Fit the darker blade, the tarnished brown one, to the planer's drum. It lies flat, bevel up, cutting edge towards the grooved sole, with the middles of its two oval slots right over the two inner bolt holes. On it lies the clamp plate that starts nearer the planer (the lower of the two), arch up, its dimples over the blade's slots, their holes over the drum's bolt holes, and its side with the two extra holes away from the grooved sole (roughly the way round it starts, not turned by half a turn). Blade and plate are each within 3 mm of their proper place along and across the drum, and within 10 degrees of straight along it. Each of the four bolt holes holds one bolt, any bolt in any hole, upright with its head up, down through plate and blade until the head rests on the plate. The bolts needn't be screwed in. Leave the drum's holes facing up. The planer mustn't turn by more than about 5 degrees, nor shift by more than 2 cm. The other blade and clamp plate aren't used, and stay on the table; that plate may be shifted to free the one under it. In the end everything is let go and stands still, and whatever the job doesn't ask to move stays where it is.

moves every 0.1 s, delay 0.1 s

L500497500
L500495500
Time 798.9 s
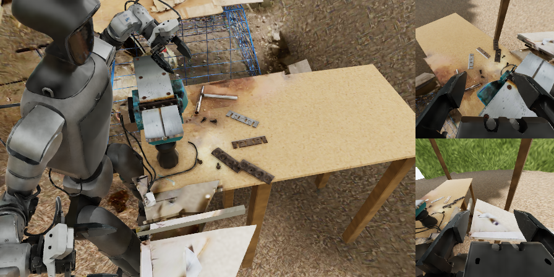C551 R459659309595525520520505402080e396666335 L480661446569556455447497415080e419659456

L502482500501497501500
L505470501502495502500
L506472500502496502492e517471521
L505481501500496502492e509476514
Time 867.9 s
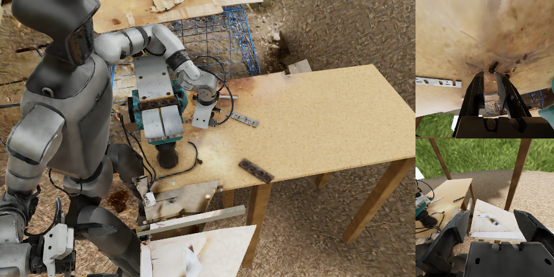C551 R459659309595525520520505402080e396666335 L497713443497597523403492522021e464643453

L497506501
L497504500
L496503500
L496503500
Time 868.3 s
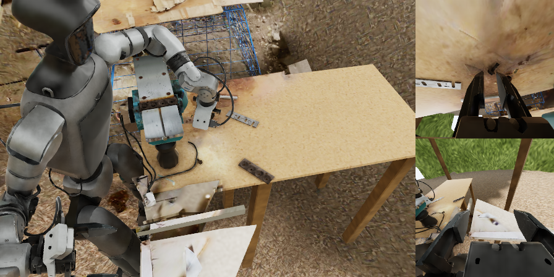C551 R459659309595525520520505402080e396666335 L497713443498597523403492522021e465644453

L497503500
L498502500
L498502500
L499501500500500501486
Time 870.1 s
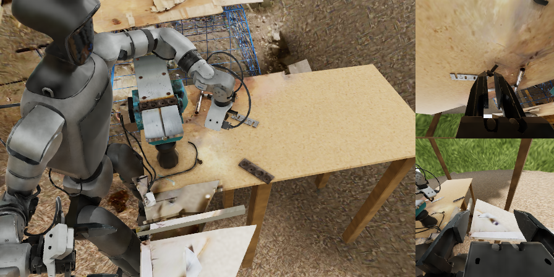C551 R459659309595525520520505402080e396666335 L510700432502597523410492544012e472639447

L505476494500548501490
L502479494500547500490
L501480493500547500490
L499483494500547500490
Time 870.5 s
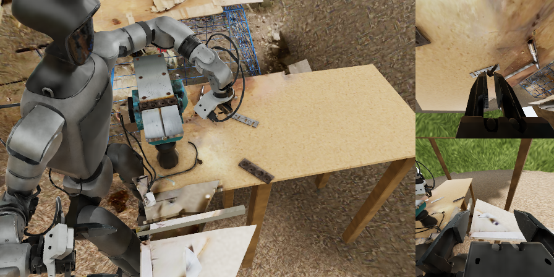C551 R459659309595525520520505402080e396666335 L512693431513597519447491584012e470633450

L499485495499547500490
L499491496500547501490
L499495498500546501490
L498508499501542501490
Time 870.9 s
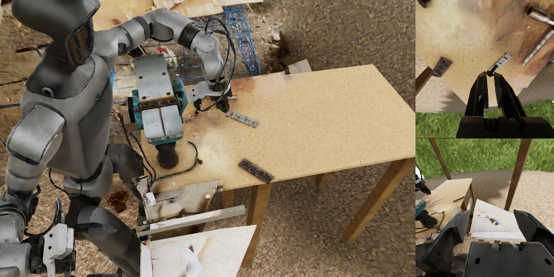C551 R459659309595525520520505402080e396666335 L512689429521597508500492600012e469631451

L498518499500538500490e501511499
L501538500500529499490e501522497
L503552500500523498490
L507547499500515497490
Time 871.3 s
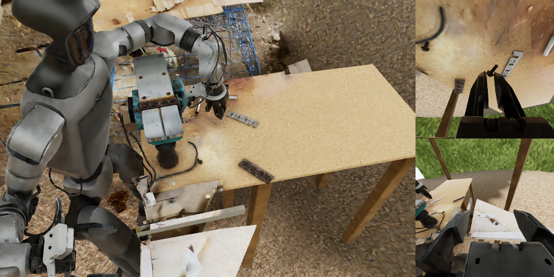C551 R459659309595525520520505402080e396666335 L509702429519598499538494592012e470635450

L509538501500510496490
L507523501500505498490
L505514501
L503506501
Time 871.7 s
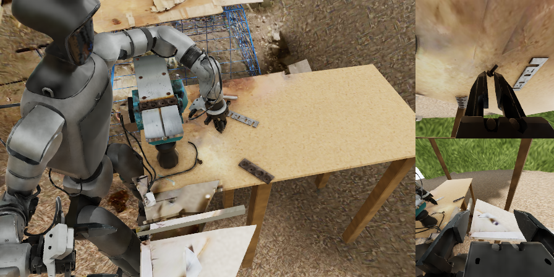C551 R459659309595525520520505402080e396666335 L510713429521598497546493588012e471641447

L502503500
hold
hold
hold
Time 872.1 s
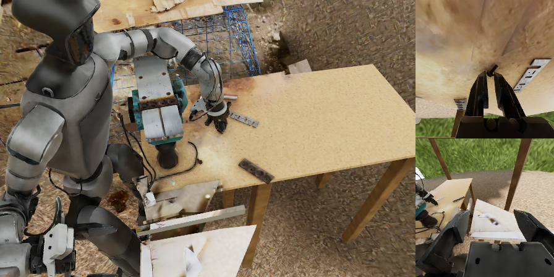C551 R459659309595525520520505402080e396666335 L510714429521598497546493589012e471642447

hold
L501499499500500499514
L501499499500500499513
L500499499500500500510
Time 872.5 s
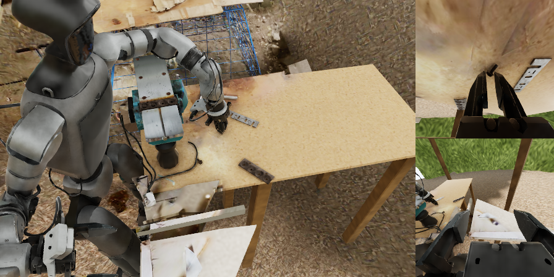C551 R459659309595525520520505402080e396666335 L511714429521598497546493589023e471642447

L500499500
L499496500
L500493500
L500491500500499500500
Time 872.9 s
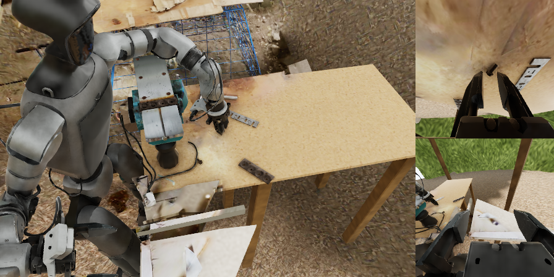C551 R459659309595525520520505402080e396666335 L511713429521598497546493588023e471641447

L501490500499497499500
L500480500499492500500
L501470499499487500500
L500459498499480502500
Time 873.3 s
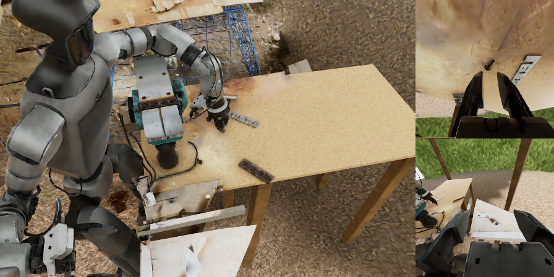C551 R459659309595525520520505402080e396666335 L511707430522598500539491592023e471639448

L500454497498475502500
L501457496497470505500
L502463496496466506500
L505479496495459509500
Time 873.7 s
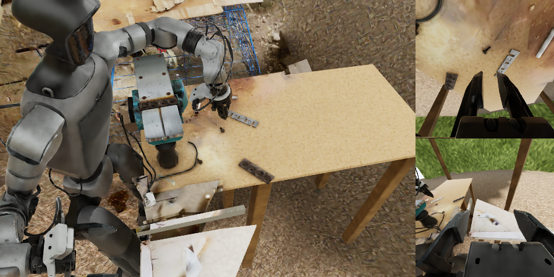C551 R459659309595525520520505402080e396666335 L513693430519598507508491599023e471635448

L506492495494453510500
L505502496494451507500
L504503500495452503500
L501503499497455500500
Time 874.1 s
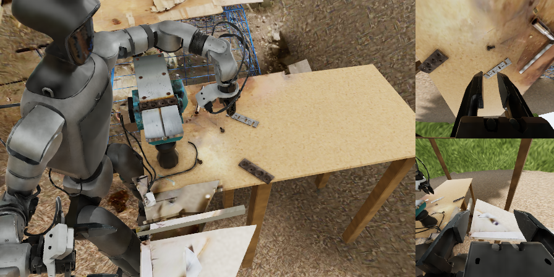C551 R459659309595525520520505402080e396666335 L514692429506599510455494589023e473636446

L500501498498457498500
L499500498500459496500
L498499499501460496500
L497499500502460496500
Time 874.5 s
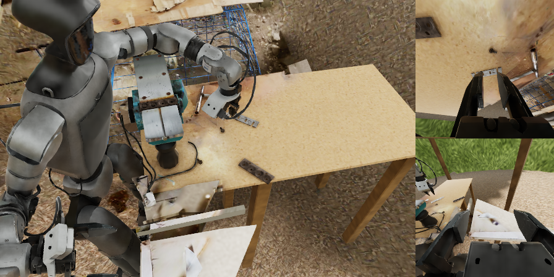C551 R459659309595525520520505402080e396666335 L514693430504599514419495558023e472638446

L496500499503459496500
L495506499504457496500
L495510501506455496500
L495521503507454497500
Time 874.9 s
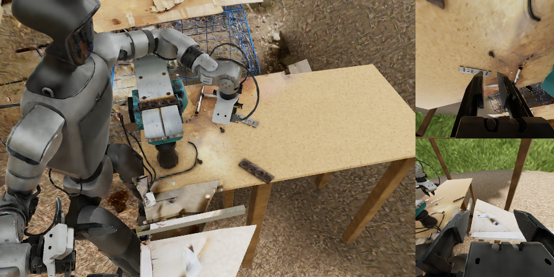C551 R459659309595525520520505402080e396666335 L512695428500598518402496519023e474641443

L496529505507454498500
L498532508506463498500e507515471
L500529509505474498500e504512475
L499520508502485500500
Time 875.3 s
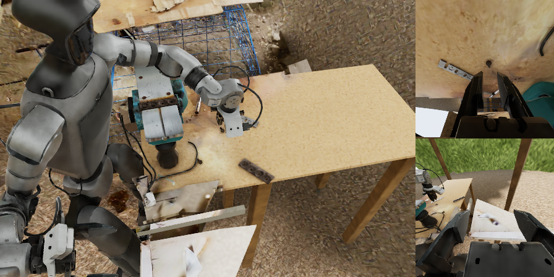C551 R459659309595525520520505402080e396666335 L510706429491597523405498469023e476648433

L501512504501492500500
L501505503501497500500
L500503501
hold
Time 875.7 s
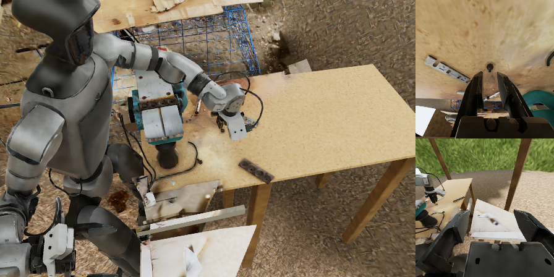C551 R459659309595525520520505402080e396666335 L510709429489597523407498463023e476649430

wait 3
L500505500
L499511501500500500500
L499513501
L499511501
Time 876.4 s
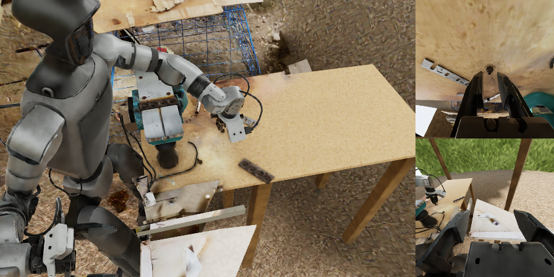C551 R459659309595525520520505402080e396666335 L510712430489596524407498463023e476650429

L500507501
L500505500
L500502500
hold
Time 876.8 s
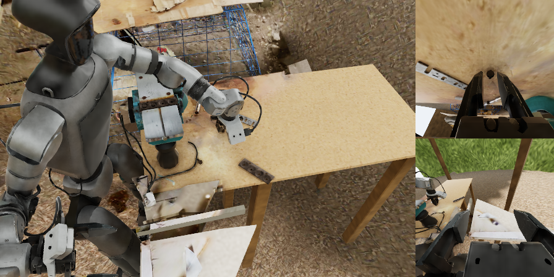C551 R459659309595525520520505402080e396666335 L510714430489596524407499462023e476652428

L500500500500499500494
L500500500500499500494
hold
hold
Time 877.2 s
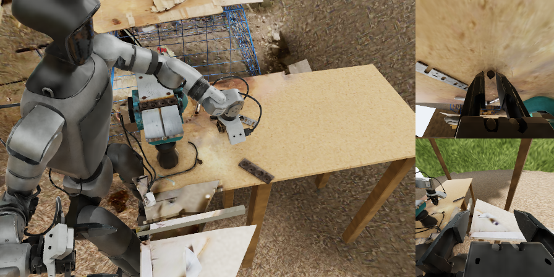C551 R459659309595525520520505402080e396666335 L510714430489596524407499462018e476652428

hold
hold
L500500499500500500488
L500500499500500500488
L500500500500500500495
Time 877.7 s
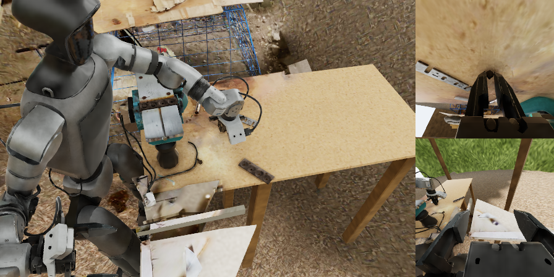C551 R459659309595525520520505402080e396666335 L510714430490596524408499462011e476652427

hold
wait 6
L500497500499501499490
L500495500
L499487504496504498490
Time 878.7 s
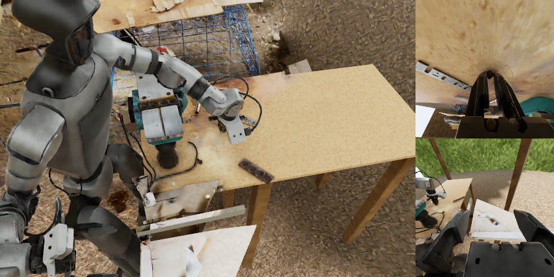C551 R459659309595525520520505402080e396666335 L510714430490597523407499463011e475651430

L499480509495507498490
L498466517490514496490
L496457517486521496490
L494450520482526496490
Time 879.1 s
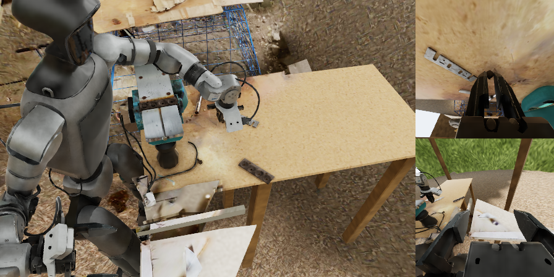C551 R459659309595525520520505402080e396666335 L509704438495598517404500473011e471645443

L493449512479529497490
L485450505474527497490
L477450499470524498490
L468454488465518499490
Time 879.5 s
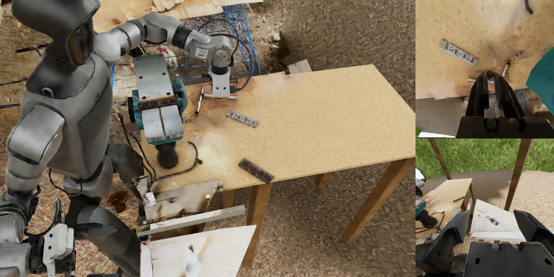C551 R459659309595525520520505402080e396666335 L503688445497600492400497501011e459633458

L463457478463514499490
L458463470462508499490
L457465465461504499490
L456469461461501500490
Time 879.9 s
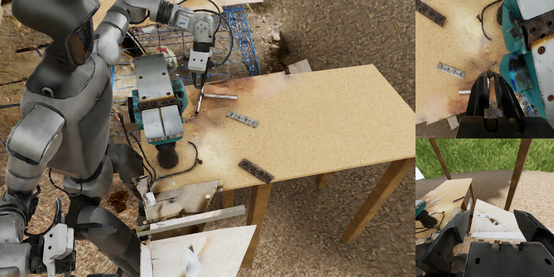C551 R459659309595525520520505402080e396666335 L487677439491588454401496513011e448621463

L455472462461500501490
L453477464461499501490
L451481467461498502490
L468498479473498502490
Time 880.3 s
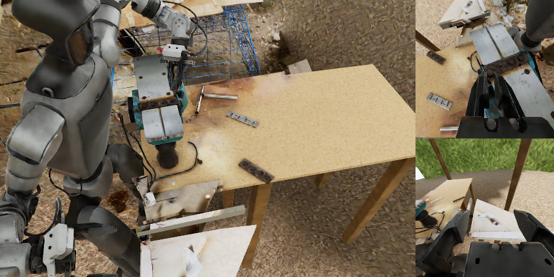C551 R459659309595525520520505402080e396666335 L472670428488563424401499515011e443614462

L485512491484499501490
L497517499494499500490
L498514504
L498508505
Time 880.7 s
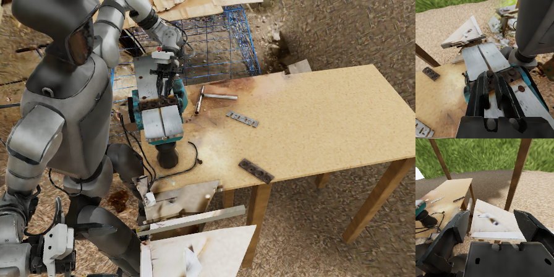C551 R459659309595525520520505402080e396666335 L466673423488546412401502514011e444619463

L498505504
L498503504
L499502503
L499502503
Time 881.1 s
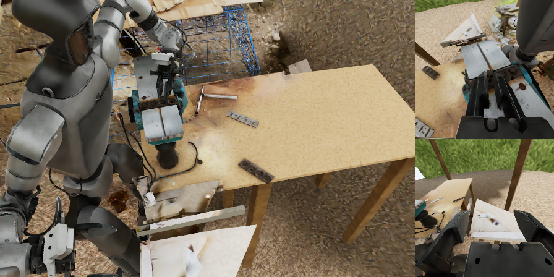C551 R459659309595525520519505402080e396666335 L466673423488546412401502514011e444620464

L499502503
L499502502
hold
hold
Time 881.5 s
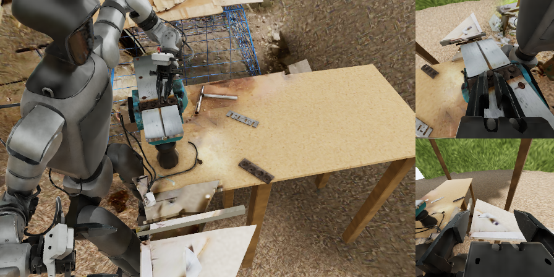C551 R459659309595525520519505402080e396666335 L466674424488547412401501513011e444620464

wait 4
L500501500
L500502500
L500502500
L500502499
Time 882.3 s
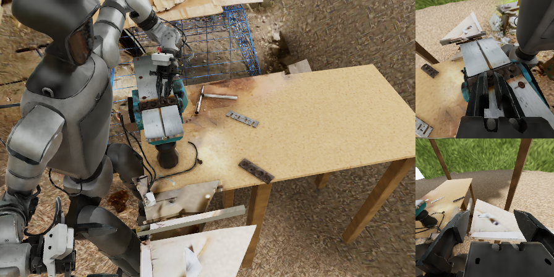C551 R459659309595525520519505402080e396666335 L466674424489547413401501513011e444620464

L500502499
L500502499
L500502499
L500503499
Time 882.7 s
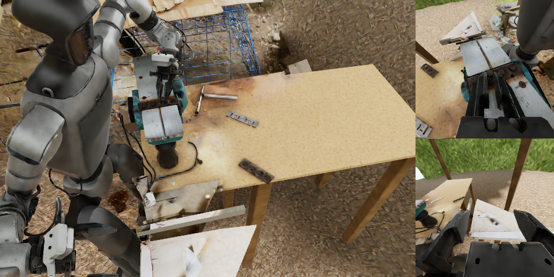C551 R459659309595525520519505402080e396666335 L466675424489547413401501513011e444620464

L500504499
L500504500
L499504500
L499504500
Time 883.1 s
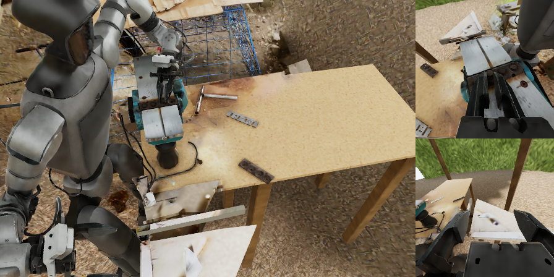C551 R459659309595525520519505402080e396666335 L466676424489547412401501513011e445621464

L499504499
L499504499
L499504499
L499503500
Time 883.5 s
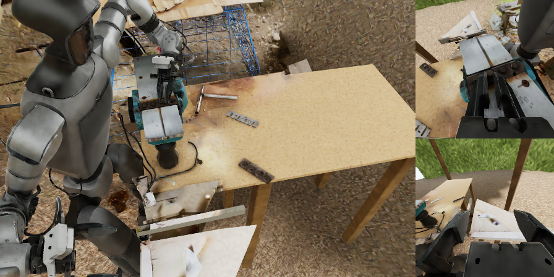C551 R459659309595525520519505402080e396666335 L466677424489547413401501513011e445622464

L499503500
L499502499
L499502499
hold
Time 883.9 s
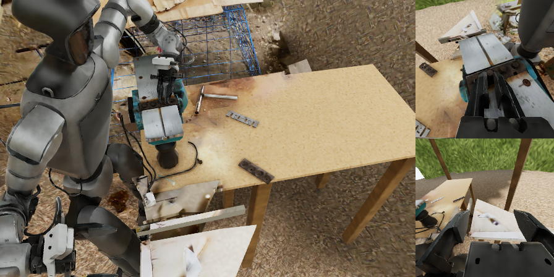C551 R459659309595525520519505402080e396666335 L466678424489547412401502513011e445623464

hold
L499501500500500501514
L500500500500500501510
L500499500500500501507
L501498500
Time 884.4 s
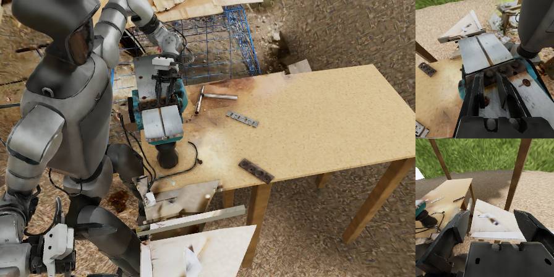C551 R459659309595525520519505402080e396666335 L466678424489547412401501513020e445623464

L501496499
L502494499502499499500
L508487490503496499500
L514481481504494499500
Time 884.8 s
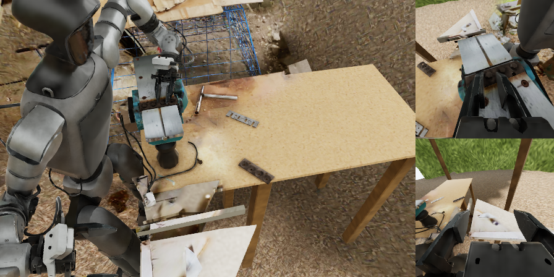C551 R459659309595525520519505402080e396666335 L467676424490549413401500511020e444620464

L521480465504492500500
L527481455504491500500
L530484449504490500500
L531486450504489500500
